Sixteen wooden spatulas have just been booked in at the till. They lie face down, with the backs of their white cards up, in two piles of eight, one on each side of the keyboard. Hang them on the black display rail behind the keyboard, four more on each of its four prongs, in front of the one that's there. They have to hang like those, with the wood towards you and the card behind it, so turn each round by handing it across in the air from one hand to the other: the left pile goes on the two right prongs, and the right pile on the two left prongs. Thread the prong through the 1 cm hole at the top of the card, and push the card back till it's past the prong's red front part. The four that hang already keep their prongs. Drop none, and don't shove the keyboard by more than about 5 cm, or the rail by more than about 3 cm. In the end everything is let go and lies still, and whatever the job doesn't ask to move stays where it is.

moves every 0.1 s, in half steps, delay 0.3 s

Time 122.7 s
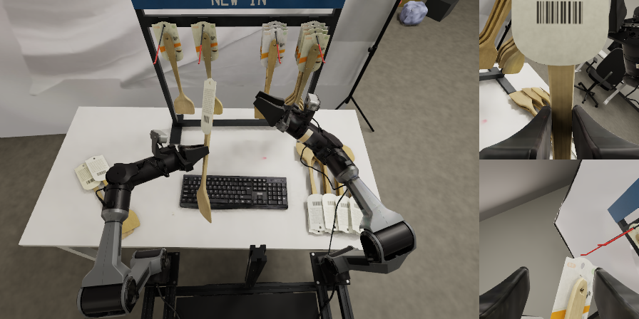C559 R513619367418457537512551585049 L480652350586516548548444433017

R487490477499480504500 L522448485511512486490
R485492480501482506500 L520454485510512487490
R484492482501484506500 L520454485510512487490
R484492482502484504500 L518456487510512490490
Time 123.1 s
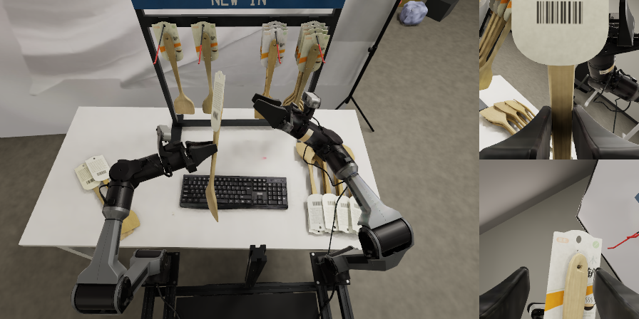C559 R511617362415454526497553585049 L487643347592505539536446424017

R485492483502486504500 L514460488510510490490
R488492483500488503500 L512464489507508491490
R487494484500488503500 L512468489507508491490
R487494484500488503500 L512468489506508492490
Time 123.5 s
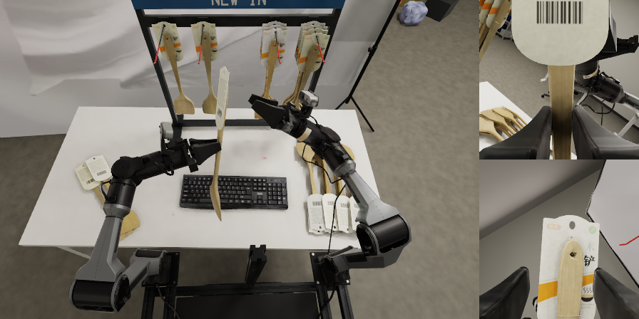C559 R509616361414453520491553584049 L490639345594501535530448420017

R487494484500488503500 L512466489507508491490
R490496487500490503500 L507470491506506492490
R493498489500494503500 L505476494505504494490
R495500491 L501480496504504495490
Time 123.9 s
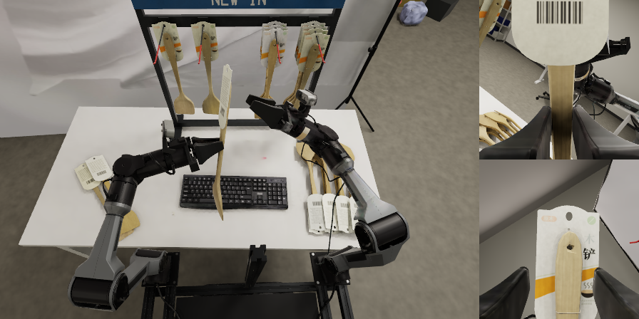C559 R508615359414452517487553584049 L491637344595499532527449419017

R495500493 L501482496504504495490
R497500495 L501482496504502495490
R497500495 L501482496504502495490
R498500496 L501486496504502495490
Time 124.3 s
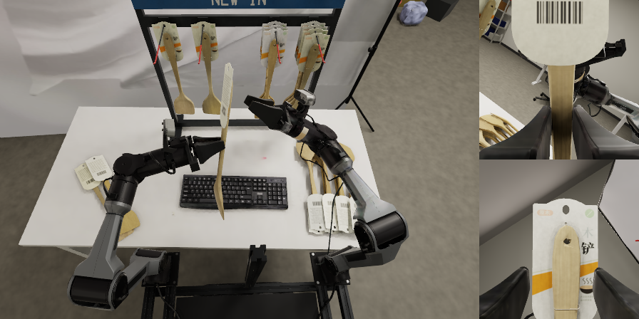C559 R507614359414451514484553583049 L492635344595497531525449417017

L501490496
L500496497
hold
hold
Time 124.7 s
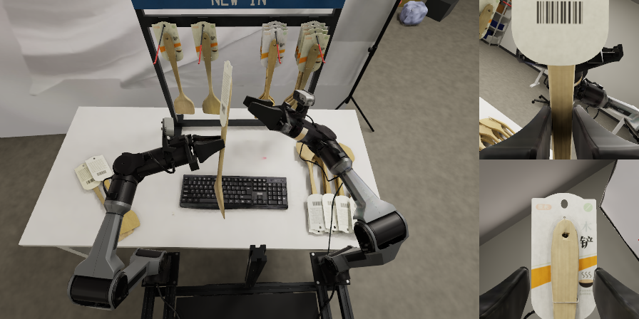C559 R507614358414451513483552584049 L492633343595495530524450417017

hold
hold
hold
hold
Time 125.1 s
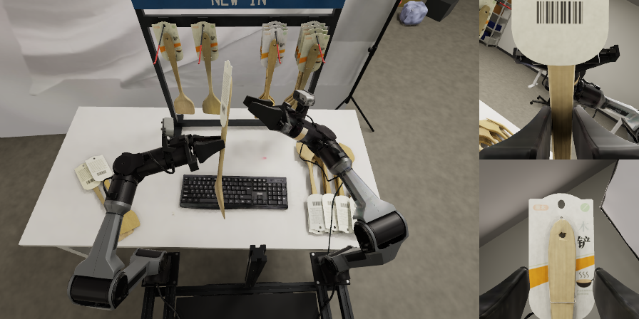C559 R507614358414451513483552584049 L492633343595494529523450416017

hold
R479484504503496502500
R460468509505494504500
R457466506505496504500
R466472504
R478482503
R482486503
R483486505
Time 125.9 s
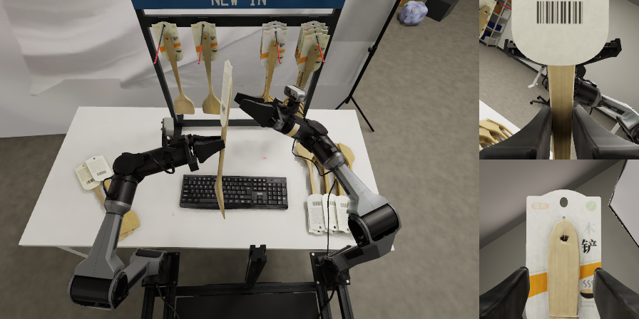C559 R501612358414449508478550584049 L492633343595494529523450416017

R489486504
R489488504
R489488504
R492488504
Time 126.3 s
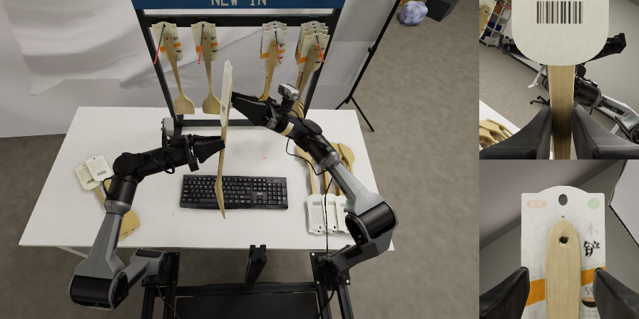C559 R497611358414449509478551584049 L492633343595494529523450416017

R496490505
R500490503
R500490503
R500490503
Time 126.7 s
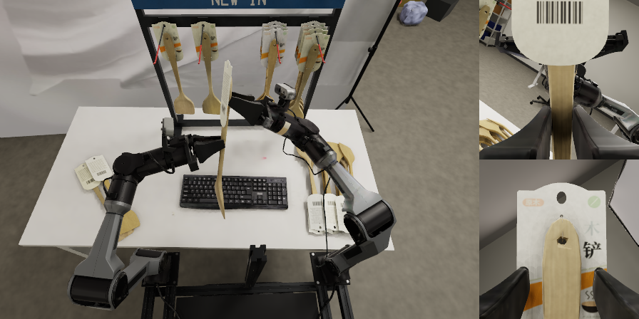C559 R495610358414449509479551584049 L492633343595494529523450416017

R503490502502502501460
R503492502502502501460
R502496501500502500464
R502498501500500500474
R502498501500500500474
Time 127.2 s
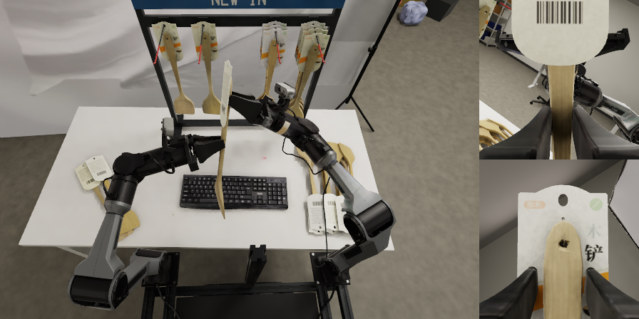C559 R495609358414449509479550584032 L492633343595494529523450416017

R501498498500500500474
R500498500
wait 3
L500500500500500500540
L500500500500500500540
L500500500500500500540
L500500500500500500540
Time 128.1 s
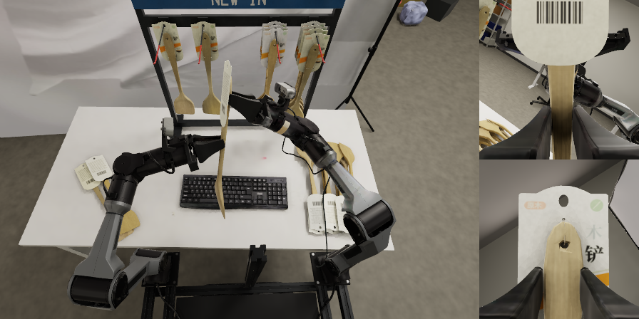C559 R495609358414449509479550584027 L492633343595494529523451416017

L500500500500500500540
L500500500500500500525
L500500500500500500508
hold
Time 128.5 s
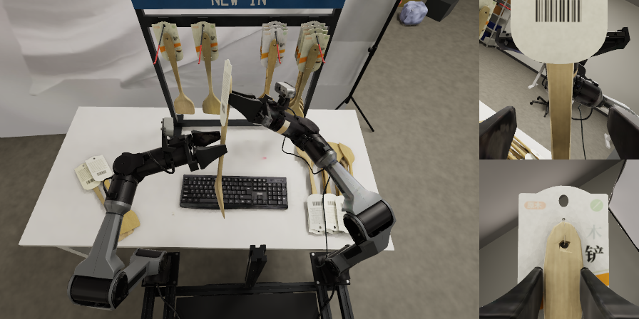C559 R495609358415449510480550584027 L492633343595494529523451416075

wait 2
L497500500
L496500502498498499500
R508512509503512500490 L475516516493486505500
R518526519505524497490 L454532532488474508500
R518526519505526497490 L454534532488476508500
